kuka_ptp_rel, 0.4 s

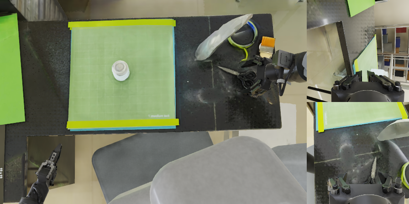R joints -12 -23 -52 126 45 -19 -37, 265 -329 77, 22 38 -90, 87 -49 0, 78. L joints 132 -34 -50 -113 -118 20 25, 275 262 60, 73 -60 -34, 26 -22 94, 15. Camera 120 19 1215, 15 -6 -99, -37 -93 0

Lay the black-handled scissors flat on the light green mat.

R: PTP_REL {A1 -1.03, A2 -0.92, A3 0.58, A4 -3.18, A5 -2.70, A6 1.78, A7 -3.55}
R: GRIP(78.3)
L: GRIP(15.1)
